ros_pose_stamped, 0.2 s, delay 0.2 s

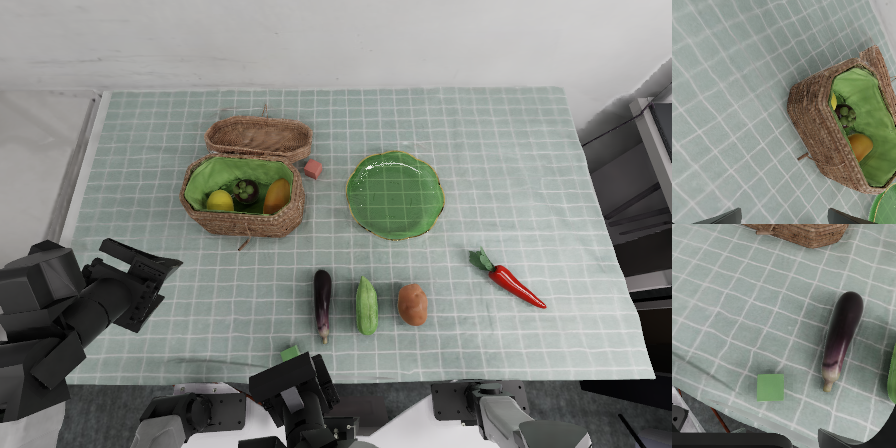R 64 69 102, 60 22 -77, 34 -94 -1, 63. L 244 290 211, 57 6 -82, 70 -55 45, 74. Camera 149 0 755, 33 -1 -94, -4 -100 0
right_pose: {position: {x: 0.0637, y: 0.0689, z: 0.1015}, orientation: {x: -0.927, y: -0.164, z: -0.333, w: 0.062}}
right_gripper: {position: 0.0630}
left_pose: {position: {x: 0.2436, y: 0.2902, z: 0.2107}, orientation: {x: 0.836, y: 0.459, z: 0.277, w: 0.117}}
left_gripper: {position: 0.0740}

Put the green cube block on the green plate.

right_pose: {position: {x: 0.0723, y: 0.0791, z: 0.0941}, orientation: {x: -0.949, y: -0.176, z: -0.258, w: 0.039}}
right_gripper: {position: 0.0638}
left_pose: {position: {x: 0.2434, y: 0.2901, z: 0.2104}, orientation: {x: 0.836, y: 0.459, z: 0.277, w: 0.117}}
